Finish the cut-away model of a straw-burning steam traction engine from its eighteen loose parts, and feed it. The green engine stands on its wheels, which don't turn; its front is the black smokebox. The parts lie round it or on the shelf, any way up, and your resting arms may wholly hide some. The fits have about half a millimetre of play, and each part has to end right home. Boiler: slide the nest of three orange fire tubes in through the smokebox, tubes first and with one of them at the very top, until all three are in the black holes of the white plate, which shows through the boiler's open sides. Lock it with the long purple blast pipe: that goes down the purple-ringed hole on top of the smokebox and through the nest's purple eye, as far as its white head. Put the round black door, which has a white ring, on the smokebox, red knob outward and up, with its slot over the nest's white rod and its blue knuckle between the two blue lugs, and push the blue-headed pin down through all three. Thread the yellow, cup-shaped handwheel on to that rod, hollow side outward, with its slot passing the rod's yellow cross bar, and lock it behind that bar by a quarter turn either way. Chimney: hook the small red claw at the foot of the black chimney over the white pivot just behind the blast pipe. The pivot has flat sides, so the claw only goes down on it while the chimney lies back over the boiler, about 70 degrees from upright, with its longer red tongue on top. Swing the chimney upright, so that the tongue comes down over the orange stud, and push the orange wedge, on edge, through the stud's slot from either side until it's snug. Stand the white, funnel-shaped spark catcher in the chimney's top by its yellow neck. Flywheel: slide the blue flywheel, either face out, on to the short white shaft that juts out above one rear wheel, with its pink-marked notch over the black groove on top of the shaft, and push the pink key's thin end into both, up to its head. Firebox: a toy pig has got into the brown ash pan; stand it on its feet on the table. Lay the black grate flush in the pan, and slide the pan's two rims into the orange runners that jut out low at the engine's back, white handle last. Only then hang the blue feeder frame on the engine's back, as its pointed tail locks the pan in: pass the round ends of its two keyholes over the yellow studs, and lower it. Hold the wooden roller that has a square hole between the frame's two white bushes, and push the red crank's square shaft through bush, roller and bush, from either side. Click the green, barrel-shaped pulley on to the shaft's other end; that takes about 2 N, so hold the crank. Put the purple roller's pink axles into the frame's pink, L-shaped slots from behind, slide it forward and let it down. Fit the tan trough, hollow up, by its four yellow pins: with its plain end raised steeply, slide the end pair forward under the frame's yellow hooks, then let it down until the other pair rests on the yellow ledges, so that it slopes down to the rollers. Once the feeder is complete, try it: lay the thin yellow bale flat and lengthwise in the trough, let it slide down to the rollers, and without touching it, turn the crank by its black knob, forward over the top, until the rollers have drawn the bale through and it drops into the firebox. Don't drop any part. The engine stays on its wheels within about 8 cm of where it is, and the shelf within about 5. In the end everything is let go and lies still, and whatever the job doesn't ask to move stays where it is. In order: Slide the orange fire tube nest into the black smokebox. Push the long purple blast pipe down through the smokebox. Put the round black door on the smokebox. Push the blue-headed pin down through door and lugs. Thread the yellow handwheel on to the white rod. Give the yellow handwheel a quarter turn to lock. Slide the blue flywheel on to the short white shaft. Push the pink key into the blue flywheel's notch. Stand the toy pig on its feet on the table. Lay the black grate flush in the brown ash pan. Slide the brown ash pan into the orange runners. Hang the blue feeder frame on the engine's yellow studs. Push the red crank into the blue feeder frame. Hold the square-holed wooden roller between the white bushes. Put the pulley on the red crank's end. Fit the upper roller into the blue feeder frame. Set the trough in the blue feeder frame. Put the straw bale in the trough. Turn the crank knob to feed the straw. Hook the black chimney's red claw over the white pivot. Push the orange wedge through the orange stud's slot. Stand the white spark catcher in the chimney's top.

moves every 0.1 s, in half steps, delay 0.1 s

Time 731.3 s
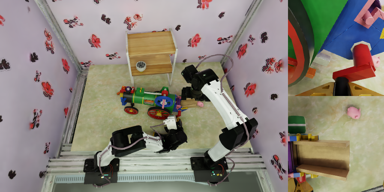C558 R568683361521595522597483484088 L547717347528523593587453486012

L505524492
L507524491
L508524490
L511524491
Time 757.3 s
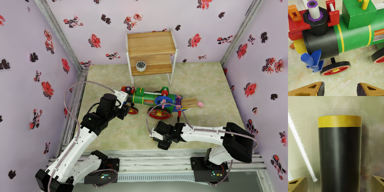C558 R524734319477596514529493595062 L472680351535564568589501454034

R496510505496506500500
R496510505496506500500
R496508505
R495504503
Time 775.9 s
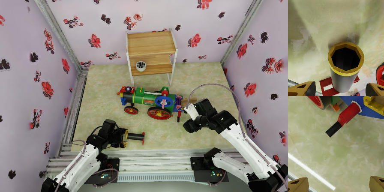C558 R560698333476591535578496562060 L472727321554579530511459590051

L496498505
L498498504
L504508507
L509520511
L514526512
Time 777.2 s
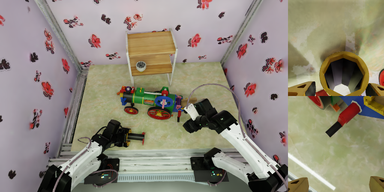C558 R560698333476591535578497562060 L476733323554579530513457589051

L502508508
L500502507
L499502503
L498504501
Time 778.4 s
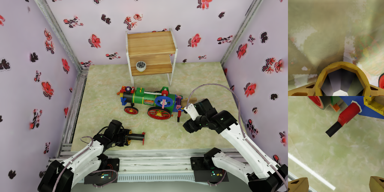C558 R560698333476591535578497562060 L476734324553579531511457590038

L499500498500500500464
L499500498500500500464
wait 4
R499496505510504489500 L488490491494500506490
R497490511521510481500 L478480483488498512490
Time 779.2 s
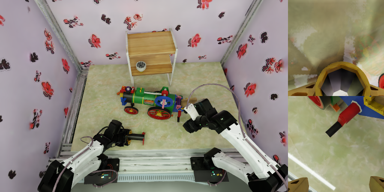C558 R559698333476591535578496563060 L476734324553579531511457590038

R482488506527506479500 L478456499498498513490
R476484507528506481500 L483432522511496510490
R471484506528506484500 L485416541523496507490
R483484510523510489500 L488432535520498507490
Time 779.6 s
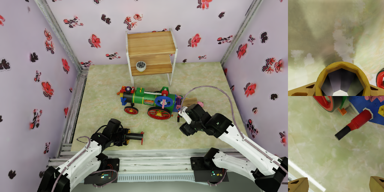C558 R553698329482590541572483568060 L474727325550580534511455589038

R476478510526508489500 L483432538521498508490
R467474508529504490500 L479428540525498511490
R460474503531500489500 L477422544529498511490
R457474502532500488500 L476412546534500515490
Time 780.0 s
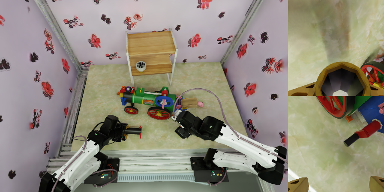C558 R546697327485587547566473570060 L471718331546577544511446583038

R456472505534500487500 L471410545536500518490
R463472508532502491500 L474422539531500517490
R463472508533500490500 L470416536533500520490
R460470507537498488500 L467412535532500523490
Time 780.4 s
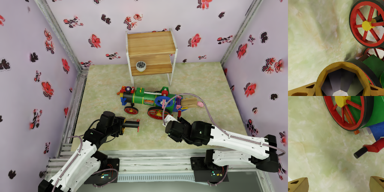C558 R538696324487583555558462572060 L468708336541573555515435575038

R466472509531500489500 L472422531528500520490
R464472510534498487500 L470414532530502524490
R461470509536496486500 L466412529532504527490
R472470507532498488500 L473424525528502523490
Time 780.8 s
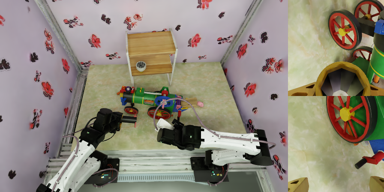C558 R529694323488577563550450571060 L464698340534569564522428566038

R468470509535496484500 L470418524530502527490
R468468512538494482500 L468414524530504531490
R455466510542490480500 L464398526533506536490
R453468511544488476500 L462392527533506541490
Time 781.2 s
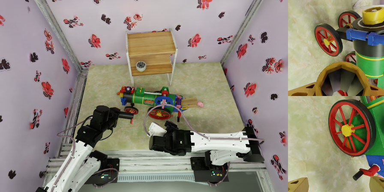C558 R521692321488570570543440567060 L460688344527564572533424556038

R455464517547486477500 L465402523531506545490
R454462520549484476500 L466408520527508547490
R453458523549484476500 L467416519524508549490
R447456524548484479500 L467414519522508550490
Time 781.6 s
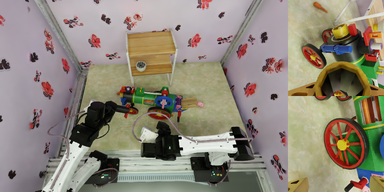C558 R513691322488560579530426560060 L456675346518558579550425543038

R447456529549484481500 L472414519522508550490
R448456530549484481500 L471416517522508550490
R449454532550484482500 L473420518519508549490
R449454532548484483500 L477422516516508551490
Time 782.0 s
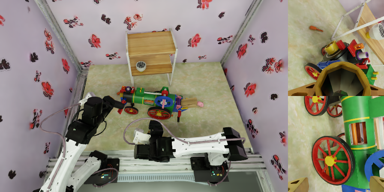C558 R504687325483547586517415550060 L452664349509554584567434535038

R454456536548486483500 L480424517514508552490
R461464537548488479500 L482426517514510552490
R473470541547490477500 L484432516513510553490
R481466543545492478500 L486432515512510551490
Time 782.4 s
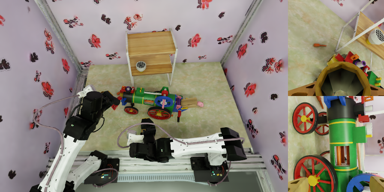C558 R495684328475533591506407536060 L450657352501552586582451529038

R486462543543494482500 L489434516510510552490
R488454539540494486500 L490434518509510550490
R490446538540494488500 L493440520507510552490
R493448539540492488500 L497444518505510553490
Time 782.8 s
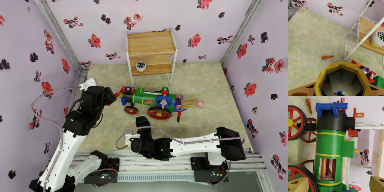C558 R491682333470521593492402519060 L450649355495549587593471522038

R503470540536494479500 L499446519504510551490
R508494542531496470500 L501448521503510552490
R507502528521498476500 L502452522502510550490
R503506517513500483500 L506456522502512550490
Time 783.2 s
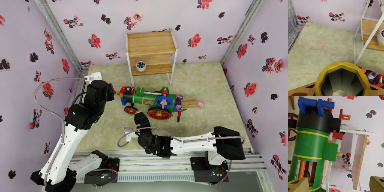C558 R491679338469510595481402504060 L451644358489548587599494515038

R502508508507500491500 L509460523499512549490
R503512505504500495500 L511462523499512549490
R506514506 L516464523499512549490
R506518506 L519470524499512549490
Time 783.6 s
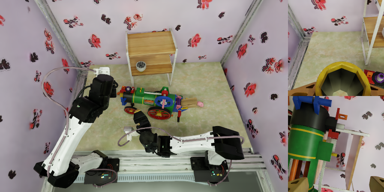C558 R491678339468508595479402501060 L454642362486547587598517507038

R506516506 L521472525496512549490
R505510504 L522474526496512549490
R503504501 L527478526495512547490
L530484524495514547490
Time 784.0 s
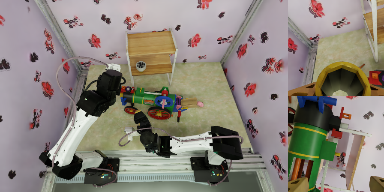C558 R492680339469508595477403501060 L459641366482547586592539497038

L535488524495514547490
L536490525495514547490
L540492525494514545490
L542496524492514546490
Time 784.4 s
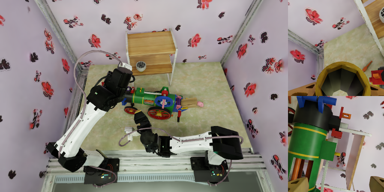C558 R492680339469508595477403501060 L466642369480548586580558486038

L545500522492514546490
L549504520492516546490
L551510519491516545490
L552514518491516545490
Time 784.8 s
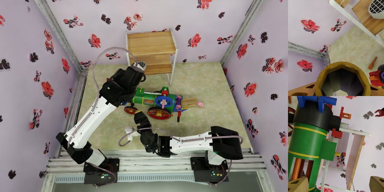C558 R492680339469508595477403501060 L475646373479549585564572475038

L559518517493516544490
L562522515493516544490
L565526513493516544490
L565526513496516540490
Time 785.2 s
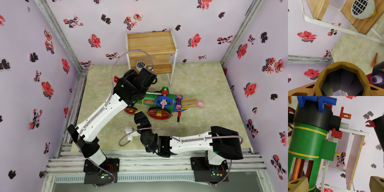C558 R492680339469508595477403501060 L486652375478550584545581463038

L545516509498510529490
L535516507500508523490
L529512506502506520490
L529516506501504518490
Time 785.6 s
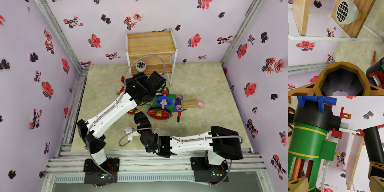C558 R492680339469508595477403501060 L492656375478550584532585457038

L532522507500504516490
L526520508501502513490
L518516508503502510490
L513512506504500507490
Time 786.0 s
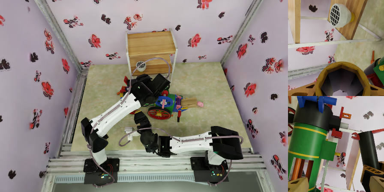C558 R492680339469508595477403501060 L495660375478551583526585455038

L513516506504500507490
L515512505505500504490
L515514505505500504490
L515512505505498504490
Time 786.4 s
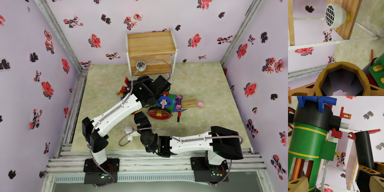C558 R492680339469508595477403501060 L496663374477552582522585453038

L513506506506498503490
L511502507506498503490
L510502508506498503490
L510500508506498503490
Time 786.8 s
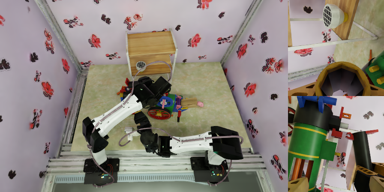C558 R492680339469508595477403501060 L496664374477552582522585452038

L510500508506498503490
L510500508505498501490
L509500507
L506502506
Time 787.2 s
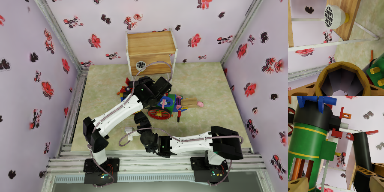C558 R492680339469508595477403501060 L497664375476550583521586454038

L504498502
L501494502
L500496500
hold
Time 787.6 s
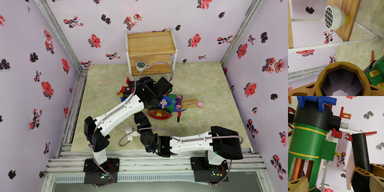C558 R492680339469508595477403501060 L497664375476550583521587455038

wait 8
L499502503
L496508505496498498490
L496510505
L496508505
L499508503
L499510503
L498510501
L498510501
L498510501
L498510501
